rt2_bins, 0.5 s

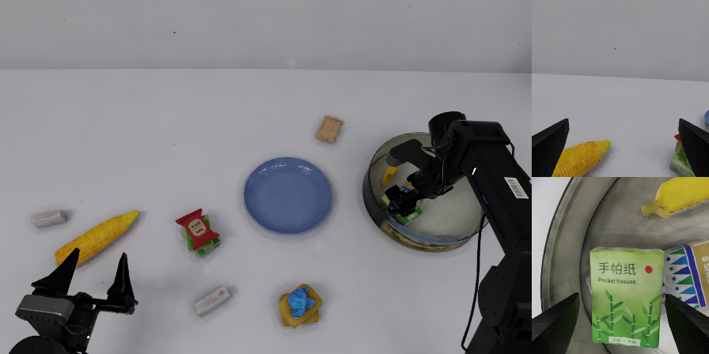R 400 -281 57, 6 21 -98, 55 -83 -15, 64. L 239 284 142, 99 -11 1, -11 -99 9, 88. Camera 16 -1 788, 52 1 -86, 2 -100 0

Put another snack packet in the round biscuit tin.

0 148 143 162 128 110 101 65 128 128 128 128 128 128 0
